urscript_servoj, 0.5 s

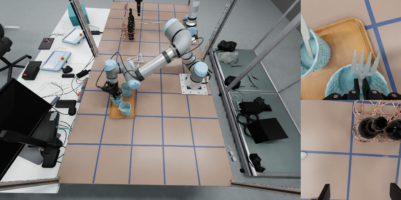R joints 91 -84 85 -95 -93 -4, 556 -245 325, 3 -4 -100, 7 -100 4, 88. L joints -65 -124 -80 -55 100 -49, 708 611 116, 6 22 -97, 96 -27 0, 10. Camera 449 1137 1026, -3 -49 -87, -100 -1 4
servoj([1.5912, -1.4584, 1.4826, -1.6512, -1.6273, -0.0622]) # right
rq_move(0) # right
servoj([-1.1294, -2.1728, -1.3968, -0.9587, 1.7454, -0.8567]) # left
rq_move(227) # left

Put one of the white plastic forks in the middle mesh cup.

servoj([-1.1331, -2.1942, -1.4350, -0.9055, 1.7460, -0.8593]) # left
rq_move(255) # left
